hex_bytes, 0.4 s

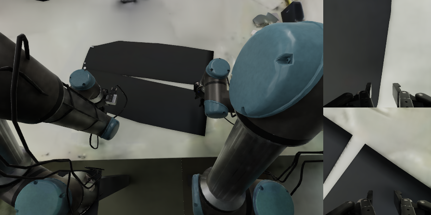R 200 847 324, 0 100 0, 41 0 -91, 40. L -264 872 291, -1 100 0, -17 -1 -98, 40. Camera 948, 2 95 32, 100 -2 0

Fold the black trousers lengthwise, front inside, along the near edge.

72F8C084581280690E8B778A7F08318008008008B7
